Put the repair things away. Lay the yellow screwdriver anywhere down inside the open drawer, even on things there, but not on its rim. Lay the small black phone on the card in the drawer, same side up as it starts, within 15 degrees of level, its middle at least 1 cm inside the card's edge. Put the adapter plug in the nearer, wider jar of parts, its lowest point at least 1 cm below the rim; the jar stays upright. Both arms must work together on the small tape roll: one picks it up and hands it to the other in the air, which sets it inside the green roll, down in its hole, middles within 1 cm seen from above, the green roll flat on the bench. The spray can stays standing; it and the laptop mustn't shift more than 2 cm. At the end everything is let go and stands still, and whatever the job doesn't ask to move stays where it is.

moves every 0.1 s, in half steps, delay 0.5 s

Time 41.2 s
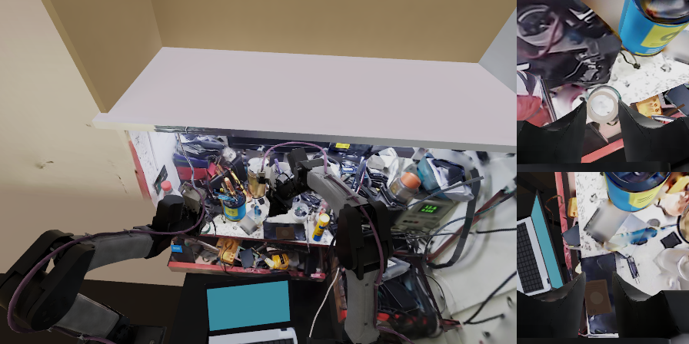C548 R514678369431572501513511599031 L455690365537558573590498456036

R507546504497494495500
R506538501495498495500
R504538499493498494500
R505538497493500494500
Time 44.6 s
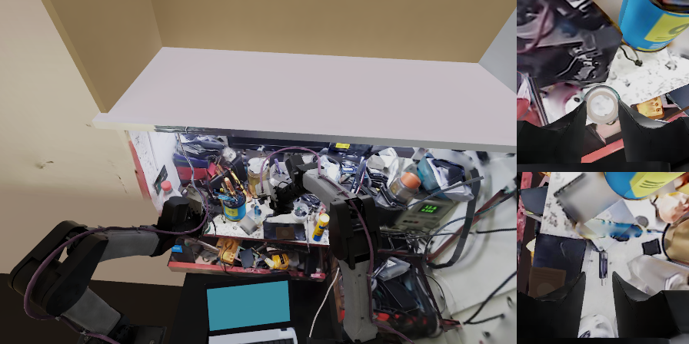C548 R517691375437577499484489598031 L457695365536561571590497457036

L498502500500500500507
hold
hold
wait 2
L504464511509500498500
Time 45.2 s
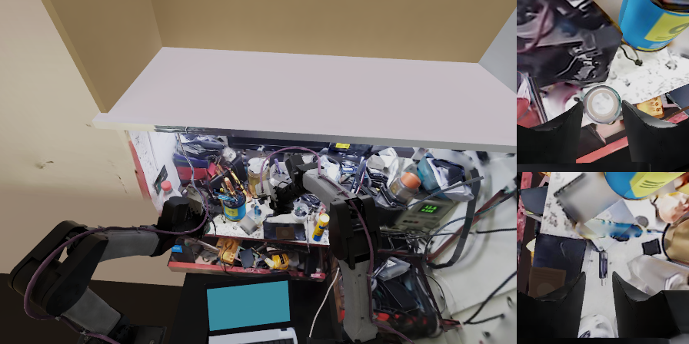C548 R517691375437577499484489598031 L457695365536561570590497457045

L510426522516500493500
L492424498511500494500
L477428475509500496500
L456448448502500498500
L439470430498502502500
L445488433495502503500
L458496446498504502500
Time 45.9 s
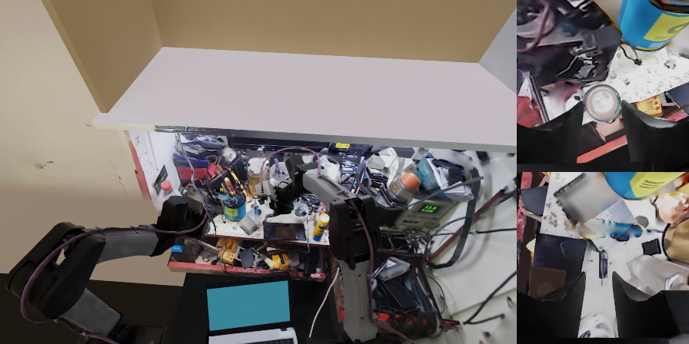C548 R517691375437577499484489598031 L456693364536561571590497457045

L476504466
L488508479
L497508487
L497508487
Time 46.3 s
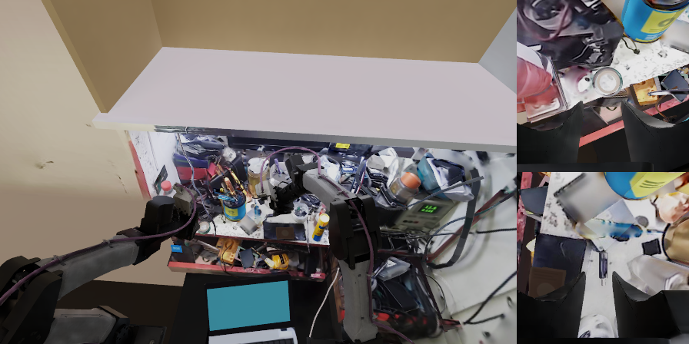C548 R517691375437577499484489598031 L449684357535560572591497459045

L495508487
L495508487
L498504491
L499502496
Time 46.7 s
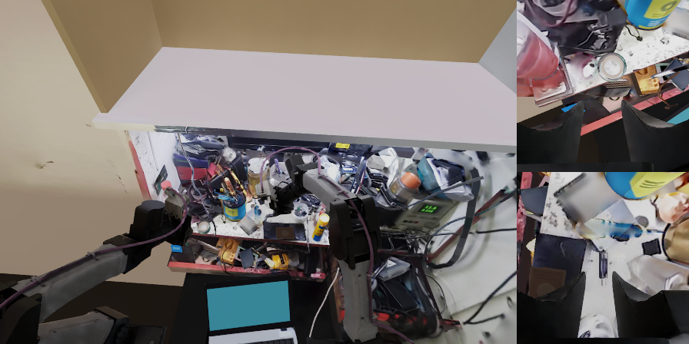C548 R517691375437577499484489598031 L446683353535561572591498458045

hold
hold
hold
hold
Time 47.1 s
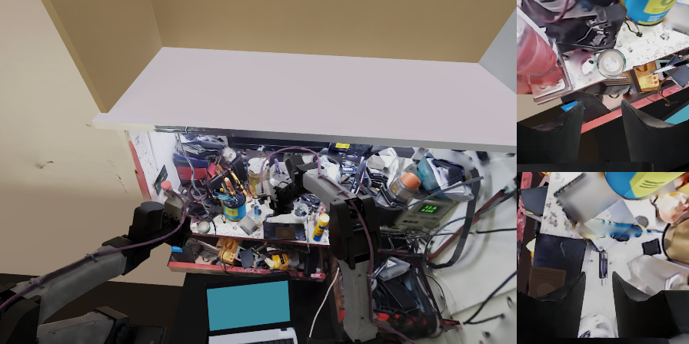C548 R517691375437577499484489598031 L446684352535561571590498457045

R500508502
R497516503
R497534505
R496550507496498499500
